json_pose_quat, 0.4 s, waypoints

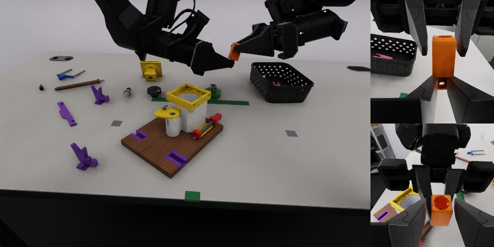R 361 -108 170, -8 96 -27, 98 3 -18, 34. L 353 -89 135, -1 -97 -23, -98 -4 22, 14. Camera -110 -2 301, 80 2 -60, 4 -100 2
{"right": {"position": [0.361, -0.108, 0.170], "rotation": [0.482, -0.592, -0.532, -0.367], "gripper": 0.034}, "left": {"position": [0.353, -0.089, 0.135], "rotation": [0.486, 0.612, -0.492, 0.384], "gripper": 0.014}}

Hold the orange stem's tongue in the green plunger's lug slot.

{"right": {"position": [0.360, -0.107, 0.169], "rotation": [0.482, -0.592, -0.532, -0.366], "gripper": 0.008}, "left": {"gripper": 0.000}}
